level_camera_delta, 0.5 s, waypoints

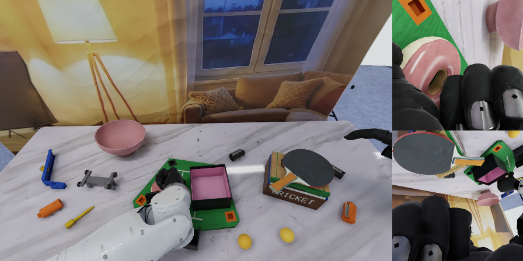R 405 342 239, -49 87 -9, 17 0 -98, 94, tips -97 -72 184, -93 -206 198, -50 -116 104, -25 -109 113, -14 -106 107. L -128 569 311, -62 76 20, 30 -1 96, 70, tips -41 90 215, -28 177 219, -23 116 122, -2 110 119, 11 106 111. Camera 619, -1 69 72, 100 2 0

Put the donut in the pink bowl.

L461407542500505501457
